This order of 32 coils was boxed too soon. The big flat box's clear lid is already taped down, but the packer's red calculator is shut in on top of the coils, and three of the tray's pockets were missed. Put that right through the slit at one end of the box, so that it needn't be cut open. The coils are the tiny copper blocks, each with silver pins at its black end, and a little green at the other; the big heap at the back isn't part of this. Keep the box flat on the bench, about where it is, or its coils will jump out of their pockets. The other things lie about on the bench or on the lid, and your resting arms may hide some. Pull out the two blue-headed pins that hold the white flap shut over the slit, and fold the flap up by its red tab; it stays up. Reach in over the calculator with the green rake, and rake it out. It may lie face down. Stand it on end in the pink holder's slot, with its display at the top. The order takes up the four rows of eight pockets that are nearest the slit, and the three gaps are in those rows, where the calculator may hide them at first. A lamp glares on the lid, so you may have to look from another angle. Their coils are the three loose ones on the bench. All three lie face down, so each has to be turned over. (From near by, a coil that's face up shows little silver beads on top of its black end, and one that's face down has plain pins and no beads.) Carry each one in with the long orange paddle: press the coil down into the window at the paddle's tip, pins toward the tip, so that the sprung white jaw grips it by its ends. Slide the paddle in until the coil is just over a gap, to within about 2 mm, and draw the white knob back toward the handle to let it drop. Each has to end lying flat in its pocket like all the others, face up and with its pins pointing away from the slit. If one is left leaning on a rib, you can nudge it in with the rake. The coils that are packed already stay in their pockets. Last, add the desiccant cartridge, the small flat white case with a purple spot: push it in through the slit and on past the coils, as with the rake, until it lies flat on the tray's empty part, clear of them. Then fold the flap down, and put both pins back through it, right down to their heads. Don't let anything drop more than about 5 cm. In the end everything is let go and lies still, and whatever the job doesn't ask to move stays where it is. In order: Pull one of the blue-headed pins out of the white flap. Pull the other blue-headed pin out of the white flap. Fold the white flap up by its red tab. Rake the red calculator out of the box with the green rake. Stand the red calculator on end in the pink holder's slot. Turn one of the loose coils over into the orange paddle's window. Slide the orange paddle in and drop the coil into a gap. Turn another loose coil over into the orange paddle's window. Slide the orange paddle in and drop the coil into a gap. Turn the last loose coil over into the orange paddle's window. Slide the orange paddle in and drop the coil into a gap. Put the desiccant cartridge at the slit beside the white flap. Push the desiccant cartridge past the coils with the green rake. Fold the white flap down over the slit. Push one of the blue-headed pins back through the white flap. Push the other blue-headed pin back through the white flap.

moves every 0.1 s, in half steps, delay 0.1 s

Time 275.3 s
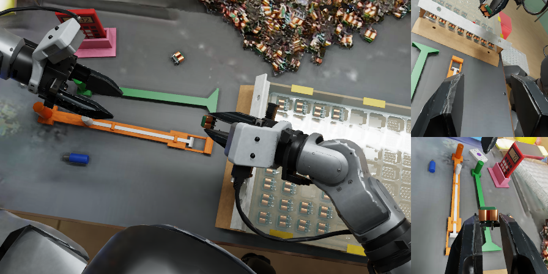C577 R498640290417541538523462590018e560618231 L467640295588534467487451414041e420612265

R495514504490502487490 L466512513517502512500
R495514502490502487490 L466512513517502512500
R495514502491502489490 L465512514517502512500
R496516502491502489490 L465512514515502513500
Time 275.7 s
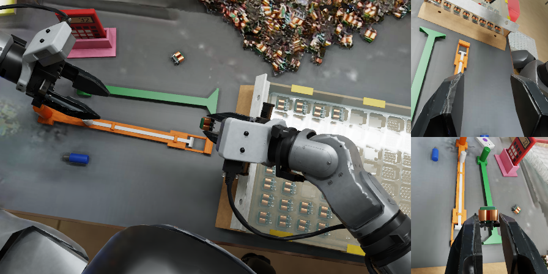C577 R498644290421550536520466592018e559616234 L461643296584543467487457410041e419608266

R497516503490504487490 L465512514515502513500
R497514503490504487490 L465510514517502514500
R497514503490504487490 L465510514517502514500
R498514505491502489490 L465512514517502514500
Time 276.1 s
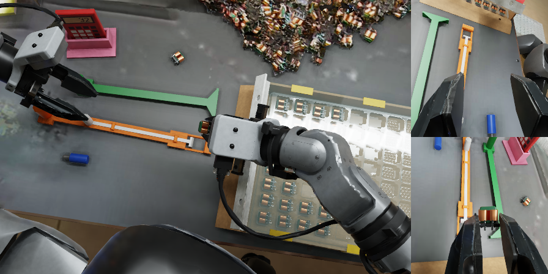C577 R497647290426559533519472594018e558615236 L456645296580551468487463408041e419605267

R498514505491502489490 L463514515518504516500
R501516506490504487490 L461514516516504517500
R501518506489504485490 L461512516516504517500
R500518504490504487490 L460512514516502517500
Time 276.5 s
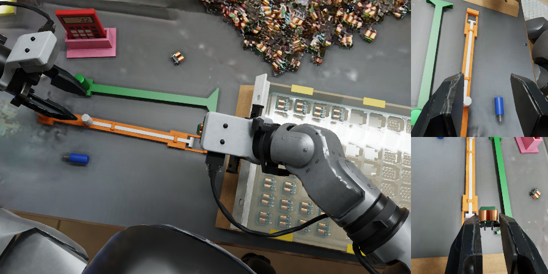C577 R497651289431566529518477596018e557614239 L451648297575559470486470406041e420604267

R501516506490504487490 L460512514516502517500
R502516505490504487490 L458514515517502519500
R501516508490504487490 L459514516516502517500
R503516507490504487490 L461514516518502516500
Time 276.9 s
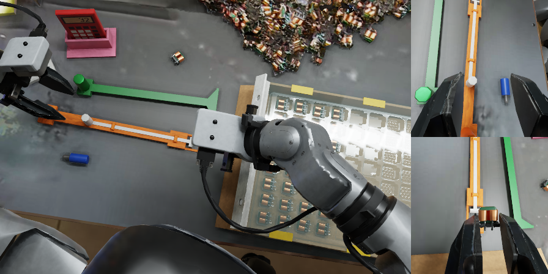C577 R496655289436573525517482597018e554613242 L446651298569567473485476404041e420604267

R503516507490504487490 L460514514516502517500
R502516505489504485490 L460512514516502517500
R502516505490504487490 L460512514516502517500
R503514507490504487490e481502515 L463510515516502515500
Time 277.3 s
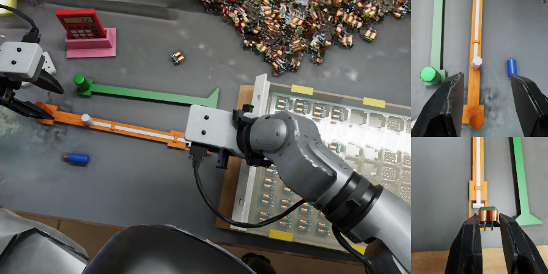C577 R496658289443580520517488598018e551612246 L441654299563574476484482403041e420605267

R503514507491504489490 L466508513515502513500
R505510511495506489490 L468508512513500514500
R508506514498506490490 L470508511512500512500
R506502513499504492490 L472506511509500511500
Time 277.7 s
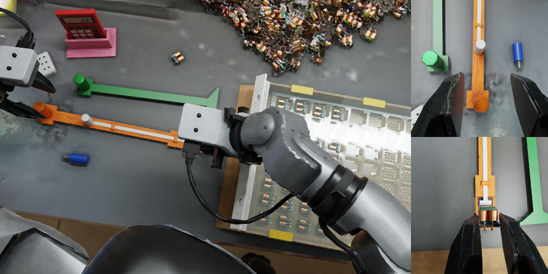C577 R496661288447584515518494598018e548613248 L437656300558579479482488402041e420606267

R505504511499502492490 L474504510509500511500e503490507
R504504509499502492490 L474502510509500511500e502486505
R504504509499502492490 L475502507509498509500
R505504511499502492490 L478502510508496507500
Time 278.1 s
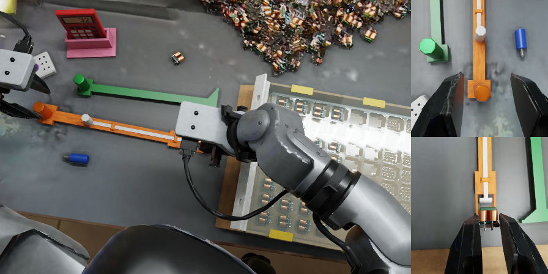C577 R496663288451586512519497598018e546613249 L434658301554582481480491402041e420605268

R503502512499502494490 L478500510508498507500
R503502512501502493490 L476498511508498507500
R505502511501502493490 L477500508509498509500
R504502509501502493490 L477502508509498509500
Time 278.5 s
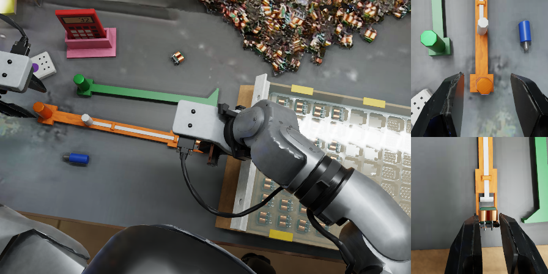C577 R496664288453588510519499598018e545612250 L432659301552584484480494402041e420606268

R504502509499502494490 L477500508506500508500
R502502510499502494490 L478500510508500507500
R503502512499502494490 L476502506507498510500
R505502511499502494490 L476502504507498510500
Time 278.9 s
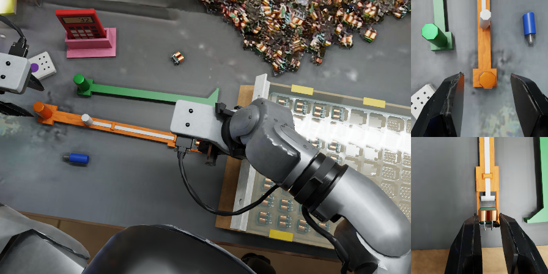C577 R496666288456589508520501598018e543612251 L430660302550585486479496402041e421606268

R505502511501502493490 L476500506507498510500
R504502509501500493490 L477498508506498508500
R502498510 L482498508505498506500
R504496509 L484496507502498505500
